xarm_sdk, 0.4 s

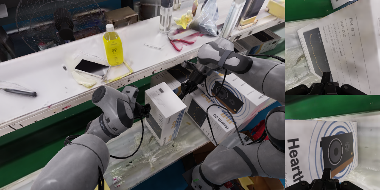R 370 -362 294, 0 54 -84, -6 -84 -54, 0. L 359 -131 292, -3 -57 -82, -22 -80 56, 1. Camera -44 119 1067, 54 -30 -79, -49 -87 0
right.set_servo_cartesian([370.4, -362.2, 293.6, -147.2, 2.1, -3.0])
right.set_gripper_position(2)
left.set_servo_cartesian([359.1, -131.3, 291.5, 145.7, -6.0, -11.2])
left.set_gripper_position(7)

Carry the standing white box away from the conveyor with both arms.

right.set_servo_cartesian([369.6, -343.4, 290.2, -146.8, 2.4, -2.7])
right.set_gripper_position(0)
left.set_servo_cartesian([361.6, -150.5, 288.6, 145.6, -6.1, -10.9])
left.set_gripper_position(5)
